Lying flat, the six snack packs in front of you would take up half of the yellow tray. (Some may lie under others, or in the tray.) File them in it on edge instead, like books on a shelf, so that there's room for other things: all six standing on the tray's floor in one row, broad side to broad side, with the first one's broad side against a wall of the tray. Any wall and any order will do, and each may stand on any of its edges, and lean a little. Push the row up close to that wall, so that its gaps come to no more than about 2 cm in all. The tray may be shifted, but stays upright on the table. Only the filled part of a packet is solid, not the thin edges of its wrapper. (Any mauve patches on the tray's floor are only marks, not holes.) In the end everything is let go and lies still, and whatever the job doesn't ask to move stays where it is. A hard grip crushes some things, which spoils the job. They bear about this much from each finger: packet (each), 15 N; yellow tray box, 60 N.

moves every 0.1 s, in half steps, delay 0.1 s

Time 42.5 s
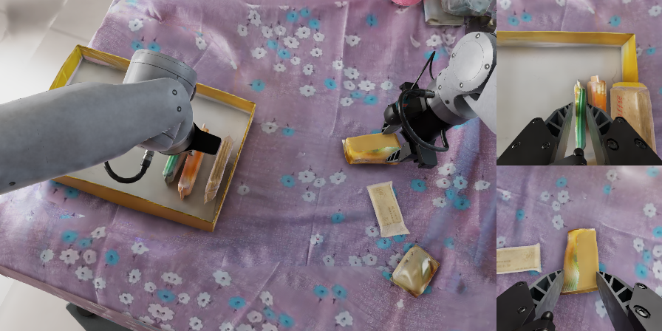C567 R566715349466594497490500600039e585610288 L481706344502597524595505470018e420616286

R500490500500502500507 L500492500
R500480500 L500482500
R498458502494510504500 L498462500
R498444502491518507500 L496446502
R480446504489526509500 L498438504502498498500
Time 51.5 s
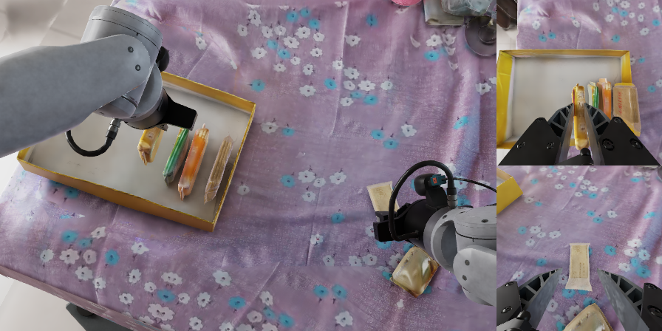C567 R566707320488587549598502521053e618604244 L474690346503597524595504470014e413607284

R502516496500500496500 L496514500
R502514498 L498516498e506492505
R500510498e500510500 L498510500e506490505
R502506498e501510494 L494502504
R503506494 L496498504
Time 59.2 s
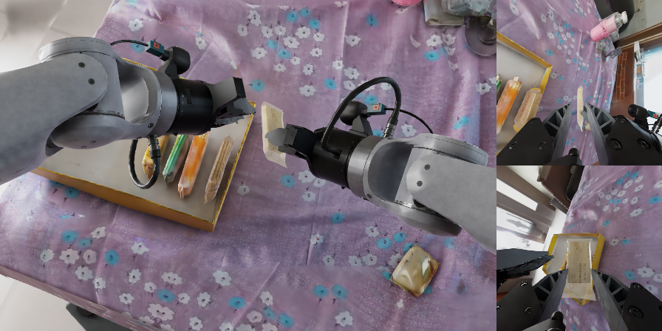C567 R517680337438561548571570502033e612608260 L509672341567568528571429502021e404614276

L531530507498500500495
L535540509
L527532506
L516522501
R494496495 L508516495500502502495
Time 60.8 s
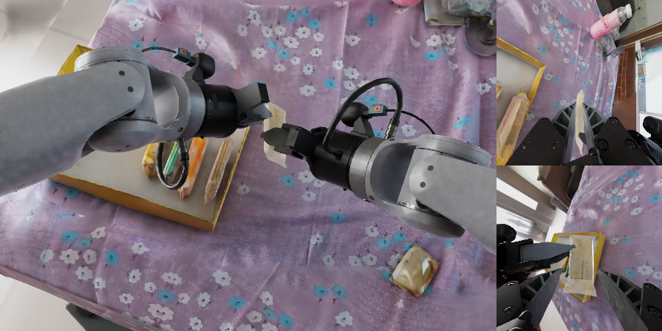C567 R517679335437562547571571502052e613608258 L516679343567568528571429502008e410618280

R559482465495510490500 L488502501500502504500
R544488476495508492500 L490502501
R544500476495512490505 L476502506501502510500
R555512467491516485505 L462504507501506518500
R555514463489516485500 L461500509503506518500
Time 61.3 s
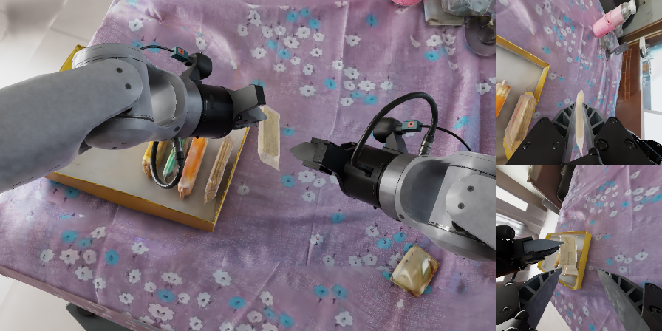C567 R528677328446569549577564494056e618605247 L513680342564572526574433500008e410616280

R557514463491516483500 L457502510503506518500
R559516461488518481500 L450506508502508522500
R557516463489518483500 L451504510504506522500
R555516463491516483500 L451502512504506522500e496492498
R559518459488518481500 L449504508502508524500e496494498
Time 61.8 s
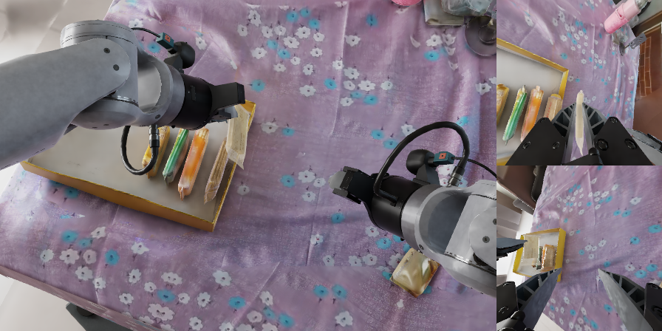C567 R541680319463580548583551479057e620603238 L504681344554581524584446494008e409612280

R557518461489516483500 L455500510504508520500
R555518459489516483500 L453500510504508520500
R561520457488518481500 L449504510504508524500
R555518457489516483500 L451504512504506522500
R557520457489518483500 L453502510504508522500
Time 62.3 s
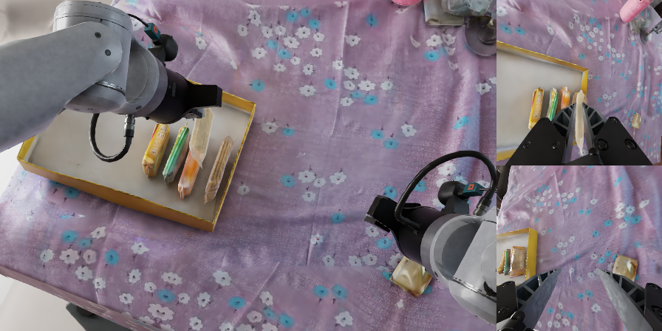C567 R557685308487589543587532461057e621602230 L490683345537590522593466485008e409609280

R559520457488518481500 L449504508504508524500
R553520458489516483500 L452502508502508522500
R547530464489516485500 L445504509502510526500
R543544464489518483500 L435504511504512530500
R526556478489514485500 L439508511504510528500
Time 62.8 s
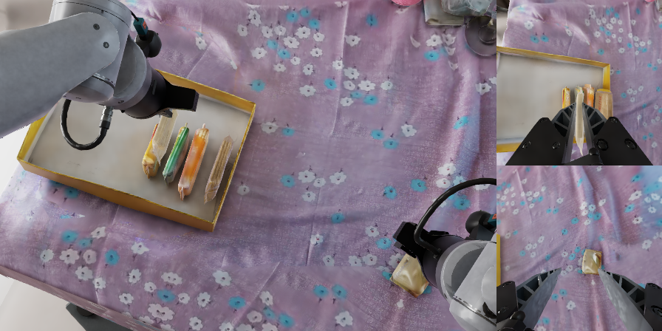C567 R570691298507593536583514446057e621602228 L477684347518596522596487477008e409606281

R505560488491508491500 L449510510504508524500
R500546496493504493500 L464508505501506518500
R500538494494502495500 L478512504501504510500
R500534496496502494500 L486516505500502506500
R502532496496504496500 L490520499e506488505
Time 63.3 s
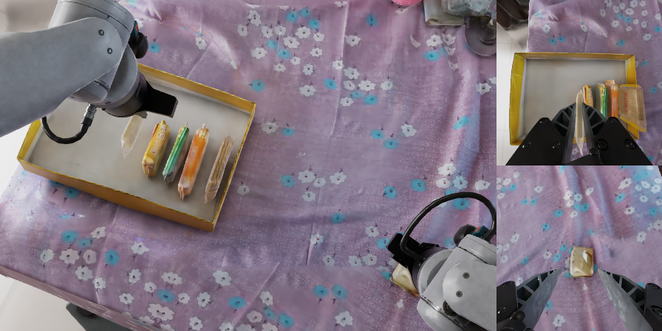C567 R572701297517594530580505440057e620605238 L467687348504597524596503471008e410604282

R500526496496504496500 L494516499500502504500e506484505
R502520496 L490508505
R502516496 L496504502
R504516498498502498500 L496506500
R504516498 L498510500
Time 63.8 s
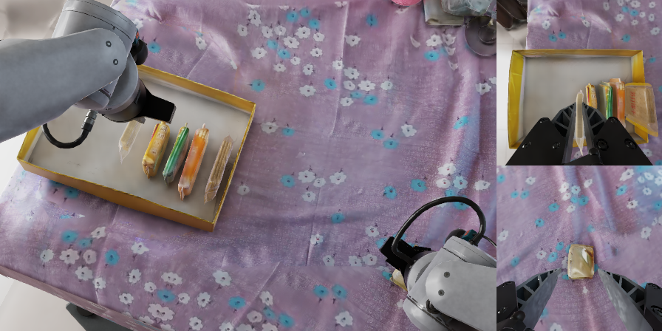C567 R572706297519594529579503439057e619607243 L466690348503597524595505470008e411603282

R502516496498502496500 L498514500e506488505
R502516496 L498512500e509484507
R500510498 L494502502
R502506498 L496498502
R504504498
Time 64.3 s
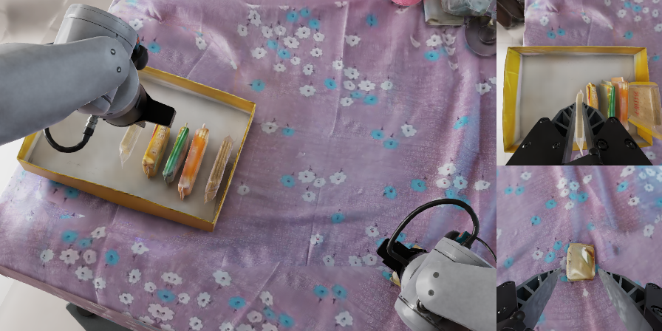C567 R572709296521594528578501438057e618608246 L466693348503597524595505470008e411602283

R504504498
R504502498
R504502498
R502502498
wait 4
R500502500498500500495 L500510500
R500504500498500500495 L500518500
R500508502500498500494 L500540498
R500512500500498500494 L502554498
R502516498 L501558494
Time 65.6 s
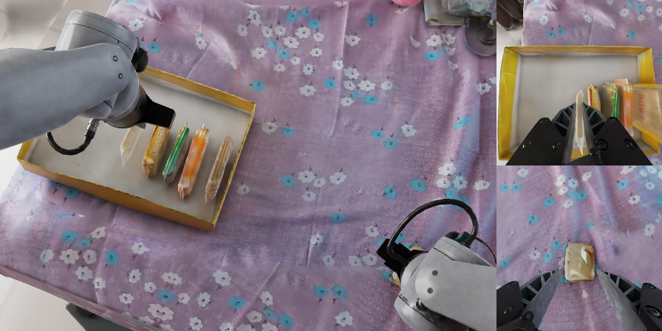C567 R572710296521594527578500438050e617608247 L466697349503597525595505470008e412604283

R500518500500496500500 L501552494
R500516500 L502536496
R500514498 L502524496
R500510500 L502512498e508496505
R500506500 L502508496e508492505
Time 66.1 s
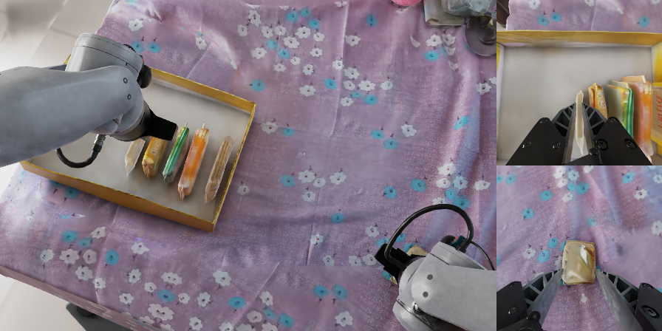C567 R573714296521594527580500439048e617609248 L466706349503597524595505470008e414608284

R500504500500500500495 L500504498498500502508
R500502500500500500495 L500504498498500502508
R498500502500500500494 L500504498500500500505
R498500502500500500494
R500500502500500500494
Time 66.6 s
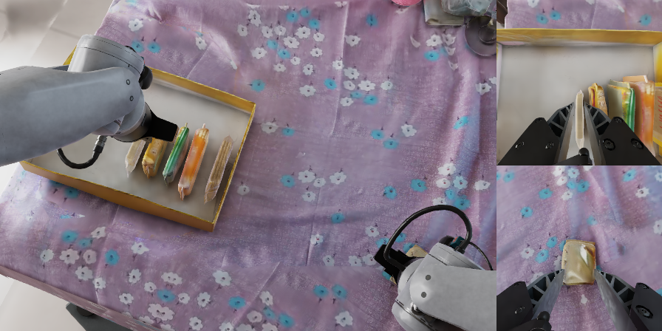C567 R573715296521594527580500439040e617610248 L466706349502597524595505470015e415607285

R500500500500500500494
R500500500500500500494
R500500500500500500494
R500500500500500500495
R500500500500500500507
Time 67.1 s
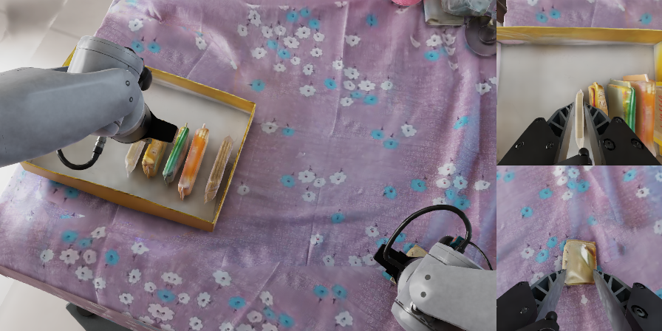C567 R573715296521594527580500439037e617609248 L466707348502597524595505470015e415607285

R500490500 L500488500
R500480500500498502500 L500476500
R493458507505492510500 L498450504
R489442511507488515500 L500432506
R468442525508484521500 L505424508502500498500
